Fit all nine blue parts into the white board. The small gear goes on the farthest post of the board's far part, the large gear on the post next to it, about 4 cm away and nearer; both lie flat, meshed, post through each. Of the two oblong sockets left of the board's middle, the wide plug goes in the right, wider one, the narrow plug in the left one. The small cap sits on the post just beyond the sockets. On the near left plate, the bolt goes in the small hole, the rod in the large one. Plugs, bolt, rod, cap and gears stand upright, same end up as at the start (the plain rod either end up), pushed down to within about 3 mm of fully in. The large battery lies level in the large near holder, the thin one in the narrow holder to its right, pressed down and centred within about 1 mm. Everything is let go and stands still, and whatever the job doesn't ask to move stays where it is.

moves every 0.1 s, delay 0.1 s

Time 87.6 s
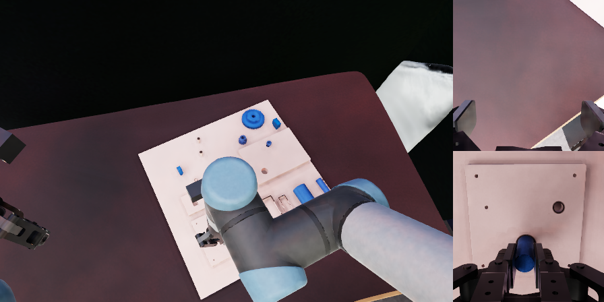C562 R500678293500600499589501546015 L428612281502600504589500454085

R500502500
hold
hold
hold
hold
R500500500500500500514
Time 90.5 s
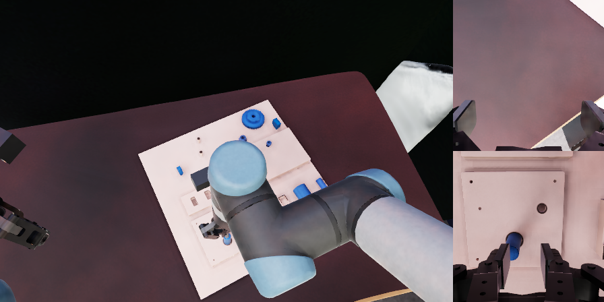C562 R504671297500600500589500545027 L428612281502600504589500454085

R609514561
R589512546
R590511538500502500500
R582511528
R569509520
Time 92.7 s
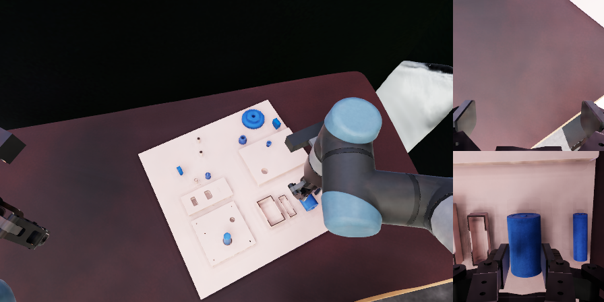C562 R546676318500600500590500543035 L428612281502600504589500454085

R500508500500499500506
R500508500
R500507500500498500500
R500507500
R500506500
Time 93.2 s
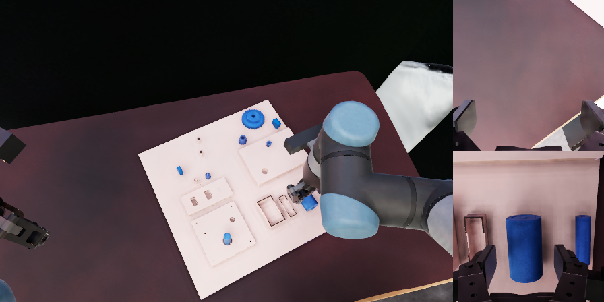C562 R546678318500600500590500544049 L428612281502600504589500454085

R500506500
R500505500
R500505500
R500504500500499500500
R500504500
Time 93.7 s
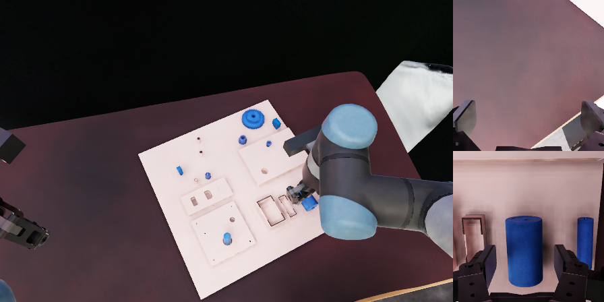C562 R546680318500600500589500545049 L428612281502600504589500454085

R500504500
R500504500
R500504500500499500500
R500505500
R500505500
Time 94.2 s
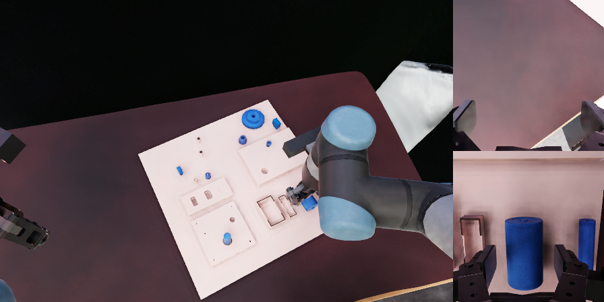C562 R546681318500600500589500546049 L428612281502600504589500454085

R500504500
R500503500
hold
hold
hold
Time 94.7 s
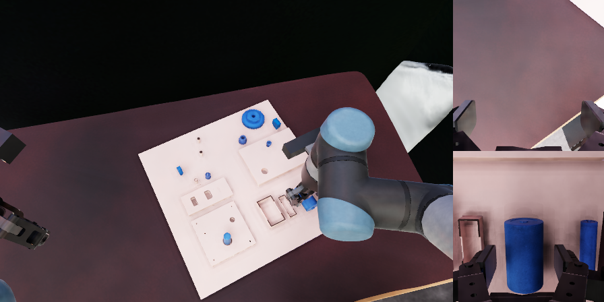C562 R546682318500600500589500546049 L428612281502600504589500454085

hold
hold
R500500500500499500460
R500500500500499500460
R500500500500499500460
hold
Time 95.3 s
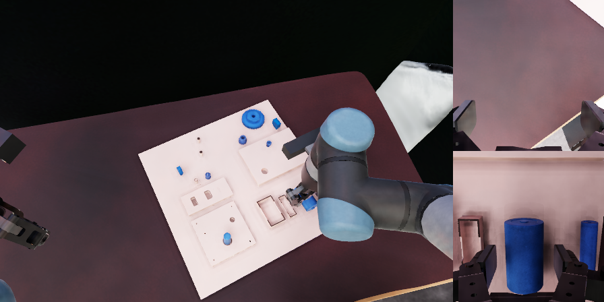C562 R546682318500600500588500547040 L428612281502600504589500454085

R500500500500500500467
R500498499500500500469
R500498499500500500469
R500498499500500500469
hold
hold
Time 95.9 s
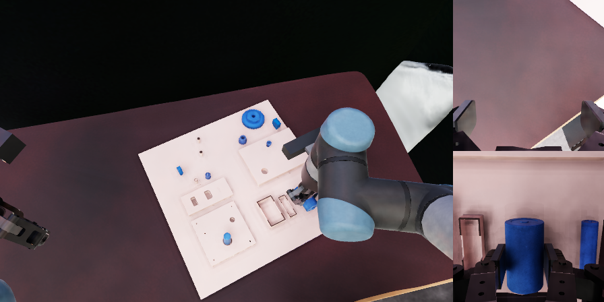C562 R546682318500600500588500547031 L428612281502600504589500454085

hold
R500493500
R500487500
R500482500
R500478501
R500476502
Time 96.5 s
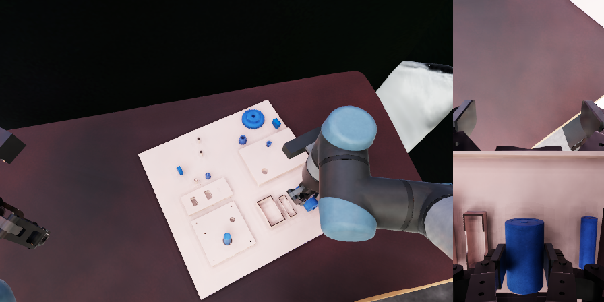C562 R546680317499600500588501547031 L428612281502600504589500454085

R500474502
R500478503
R500484503
R500490503
R500494502
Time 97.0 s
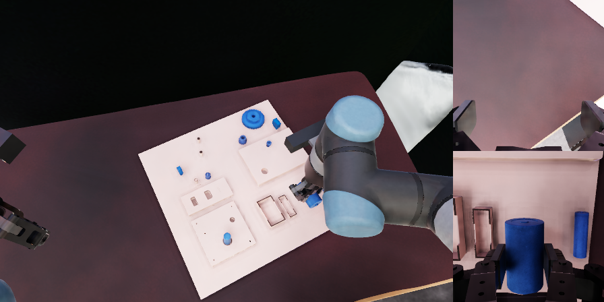C562 R546674317499600499588501547031 L428612281502600504589500454085

R500496502
R500497502
R500498502
R500499502
hold
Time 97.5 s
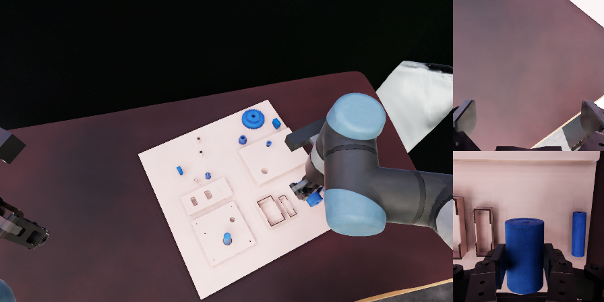C562 R546673317500600500588501547031 L428612281502600504589500454085

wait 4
R486503496
R457507486500501500490
R429511474
R422512469500502500490
R437510473
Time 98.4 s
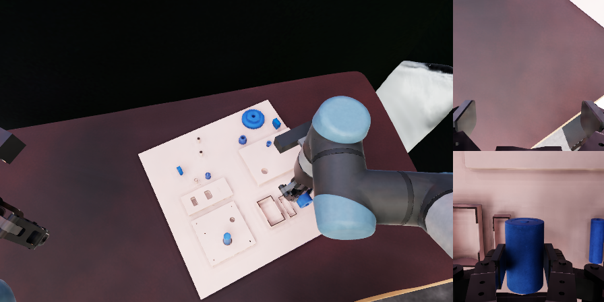C562 R538673316499600500588500547031 L428612281502600504589500454085

R458508479
R477505487
R489504492
R495503495
R498502496
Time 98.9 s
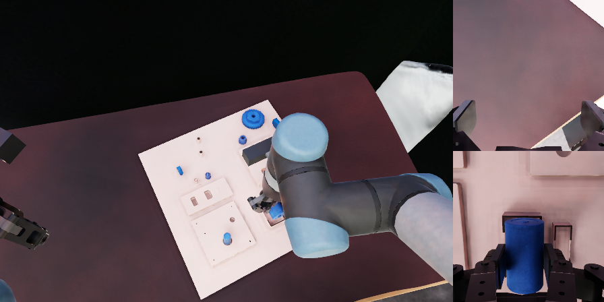C562 R525675311499600501589500545031 L428612281502600504589500454085

R500502497
R500501498
hold
hold
hold
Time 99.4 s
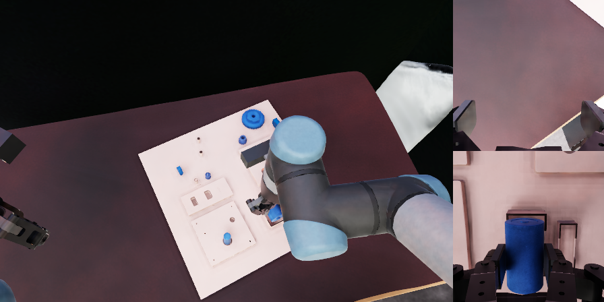C562 R524676310500600500589500545031 L428612281502600504589500454085

hold
R501501500
R501502500
R501503500
R501503500
R501503500
R501502500
R501502500
R501502501
R501502501
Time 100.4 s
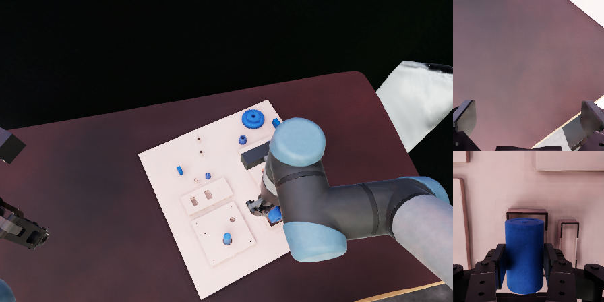C562 R524677309500600500589500546031 L428612281502600504589500454085

R501502501
R501502501
hold
hold
R500501500
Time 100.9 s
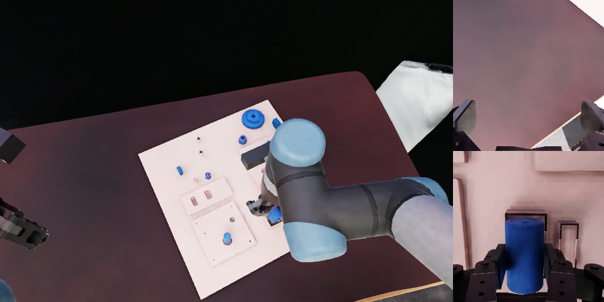C562 R525677310500600500589500546031 L428612281502600504589500454085

R500501500
R500502500
hold
R500502501
hold
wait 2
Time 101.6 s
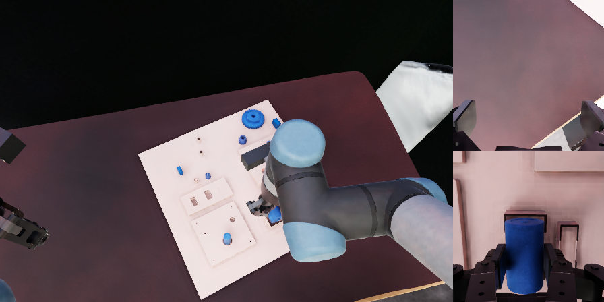C562 R525678310500600500589500545031 L428612281502600504589500454085

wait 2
R500500500
R500501500
R500502500
R500503500
R500503500
R500503500
R500503500
R500504499
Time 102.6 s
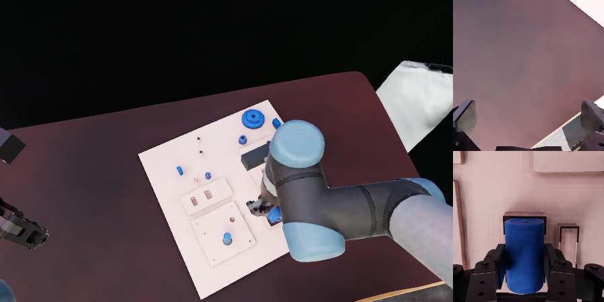C562 R525679310500600500589500545031 L428612281502600504589500454085

R500504499
R500504499
R500504499
R500503499
R500503499
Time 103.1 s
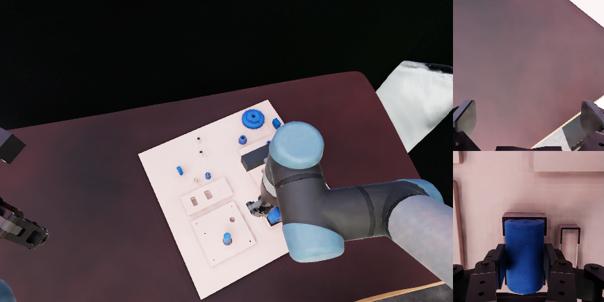C562 R525680310500600500589500545031 L428612281502600504589500454085

R500503499
R500503499
R500504500
R500503500
R500502500
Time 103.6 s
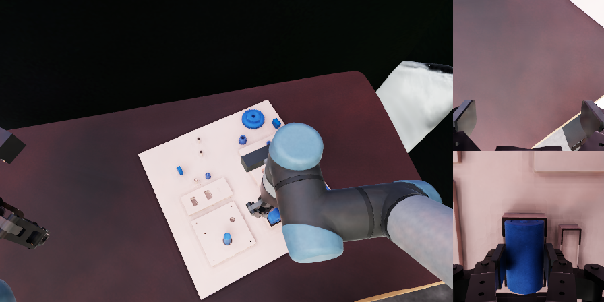C562 R525681310500600500589500545031 L428612281502600504589500454085

hold
hold
hold
R500501499500500500514
R500500499500500500512
R500500499500500500512
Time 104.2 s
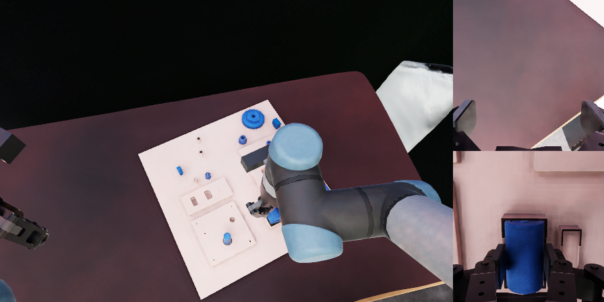C562 R525681310500600500589500545031 L428612281502600504589500454085

R500500499500500500512
R500494500500500500508
R500488500
R500482500
R499477501
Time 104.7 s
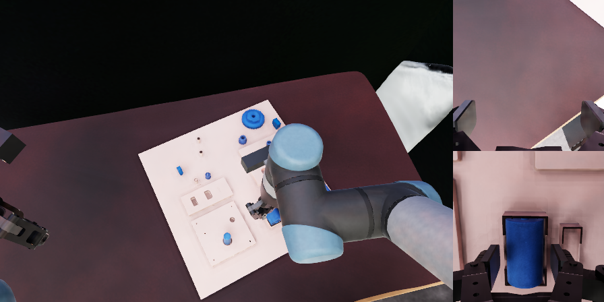C562 R525680309500600500589500545043 L428612281502600504589500454085

R499475502
R499479502
R499484502
R499490502
R499493502
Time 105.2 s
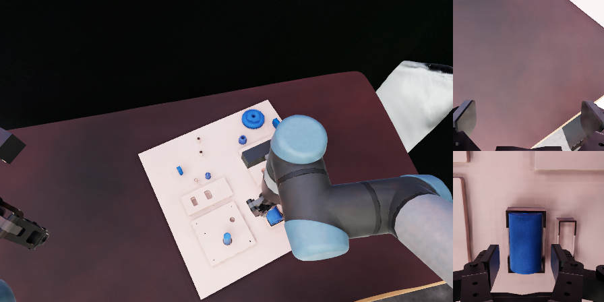C562 R525675309500600500589500545043 L428612281502600504589500454085

R499495502
R499496502
R499497502
R499498501
hold
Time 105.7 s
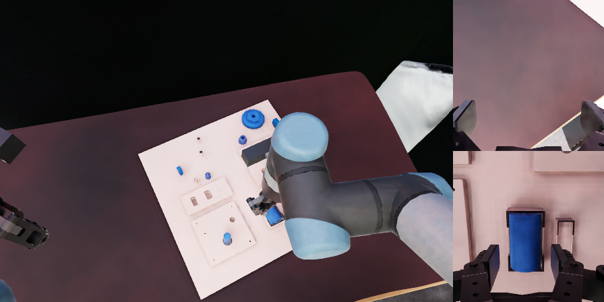C562 R525674310500600500589500545043 L428612281502600504589500454085

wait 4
R509503506
R532508521
R564514537
R593520548499499500500
R609522549
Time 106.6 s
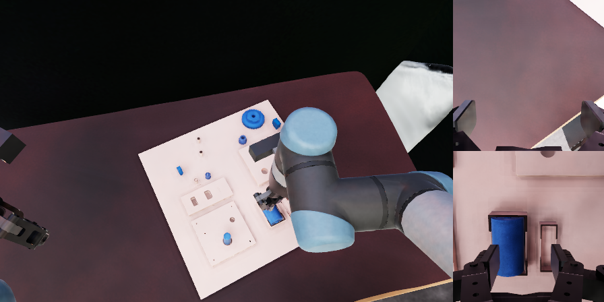C562 R531675314500600500589500546043 L428612281502600504589500454085

R600520540
R574515526
R547509515
R526505507
R513503504
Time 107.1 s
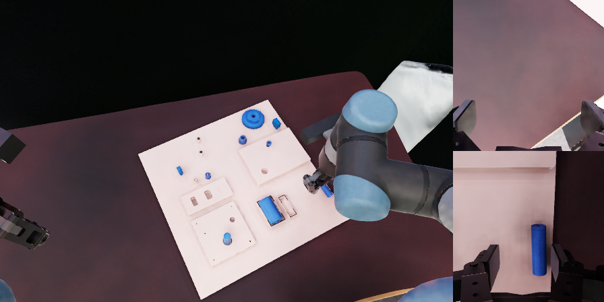C562 R556680325500600500589501546043 L428612281502600504589500454085

R507502502
R504501501
R503501501
hold
hold
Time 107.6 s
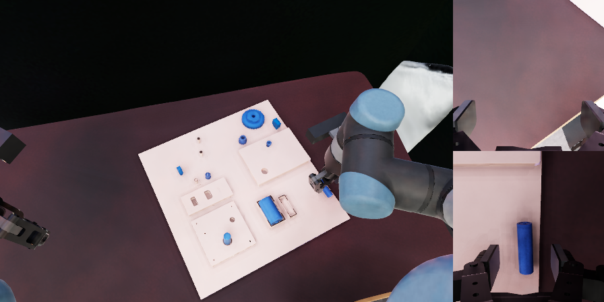C562 R558680325500600500589501546043 L428612281502600504589500454085

hold
hold
hold
R499501499501499500486
R499503499501499500486
R499504499500499500486
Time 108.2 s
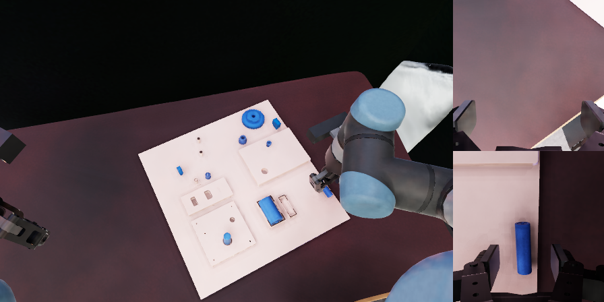C562 R558680326500600500589500546043 L428612281502600504589500454085

R499505498
R499506498
R499506498500499500500
R499506498
R499506498
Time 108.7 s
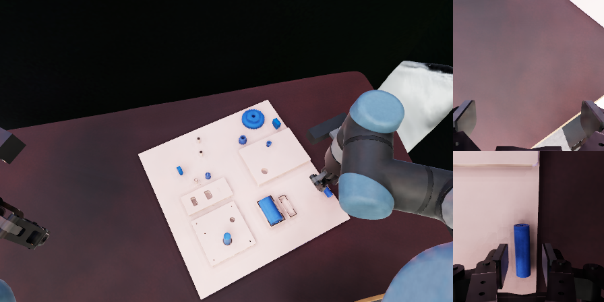C562 R559681326500600500588500547029 L428612281502600504589500454085

R499506497
R499506497499499500500
R499506497
R499506497
R498505497
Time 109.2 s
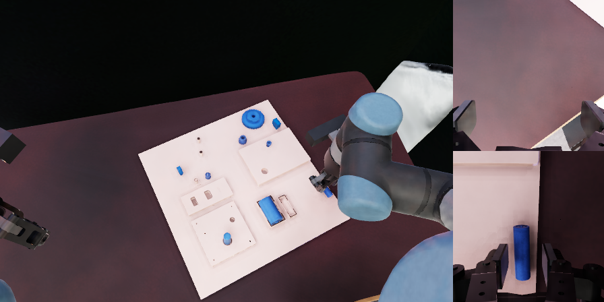C562 R559683326500600501588500548029 L428612281502600504589500454085

R498505497499498500500
R498505497
R498504497
R499503498
R499502498
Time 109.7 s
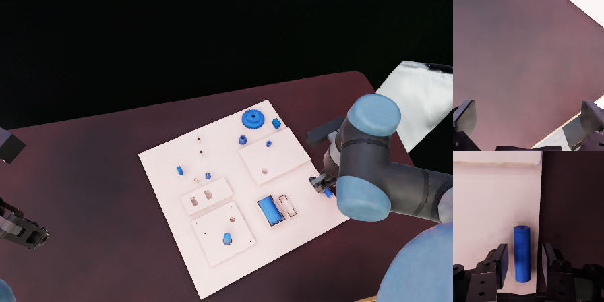C562 R559684326500600500587500549029 L428612281502600504589500454085

R499502498
R499502498
R499501498
hold
hold
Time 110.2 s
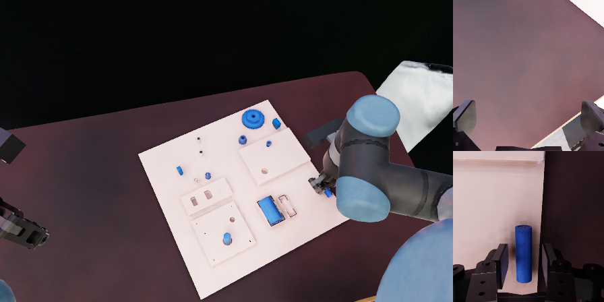C562 R558684325500600500587500549029 L428612281502600504589500454085

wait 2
R500500500501501500470
R500500500501501500470
R500500500501501500470
hold
R500499501500500500486
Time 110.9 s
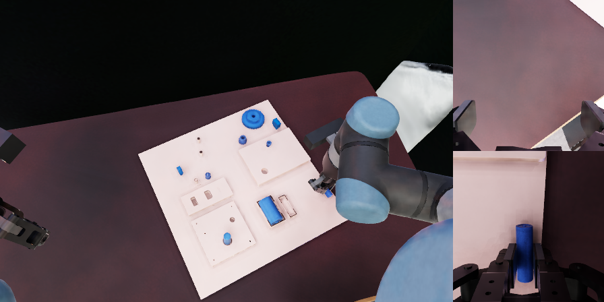C562 R558684325500600500587500549014 L428612281502600504589500454085

R500499501500500500487
R500499501500500500487
R500493501
R500487501
R500488501
R500490501
R500494501
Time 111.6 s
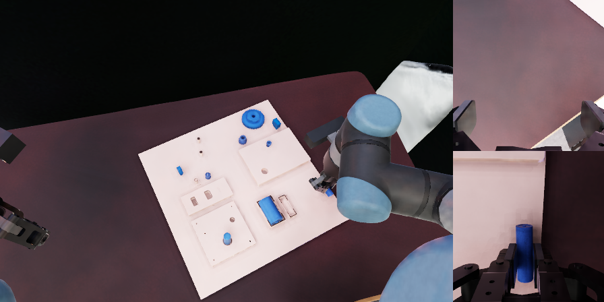C562 R558682325500600500587500549013 L428612281502600504589500454085

R500497501
R500498501
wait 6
R484499494
R450496479500502500490
R420493461500504500490
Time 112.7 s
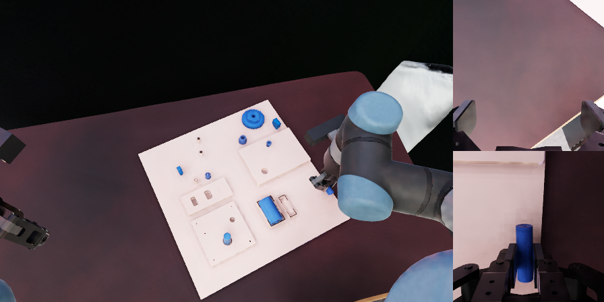C562 R557681325500600500587500549013 L428612281502600504589500454085

R414493454500504500490
R431495460500504500490
R455497471
R476499482
R489500489
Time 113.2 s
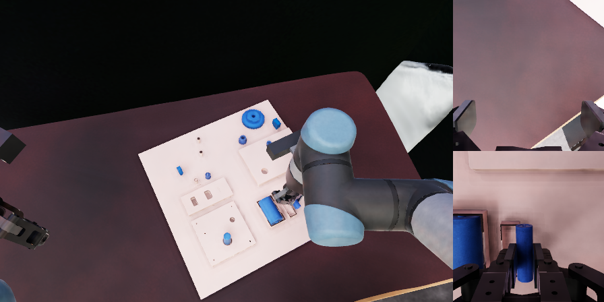C562 R537679315500600501589500546013 L428612281502600504589500454085

R495501493
R498502495
R499502497
R500502498
R501501500
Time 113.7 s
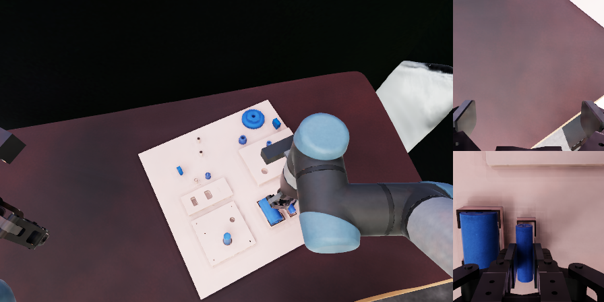C562 R534679313500600500589500545013 L428612281502600504589500454085

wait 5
R501501501
R501502500
R501503500
R501503500
R500504499
R500504498
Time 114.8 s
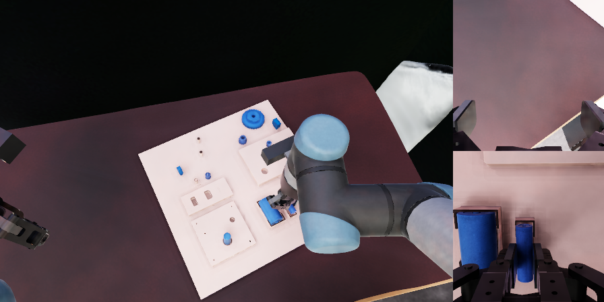C562 R535680313500600501589500545013 L428612281502600504589500454085

R500504498
R500503498
R500503498
R500503498
R500502499
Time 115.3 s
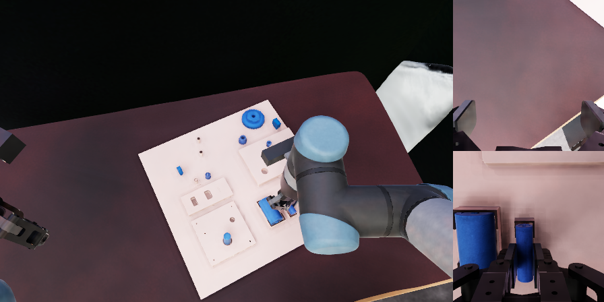C562 R535680313500600501589500545013 L428612281502600504589500454085

R500502499
R500502499
R500502499
R500502499
hold
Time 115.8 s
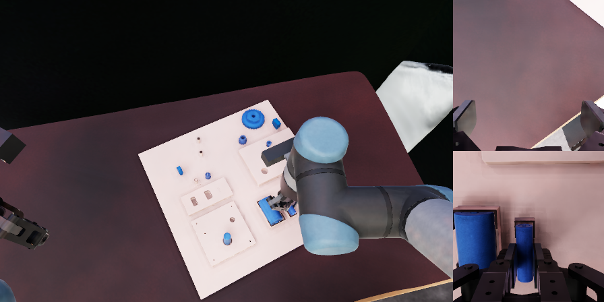C562 R535681313500600500589500545013 L428612281502600504589500454085

hold
R500501500
R499501500
R499501501
R499501501
R499501501
R499501501
hold
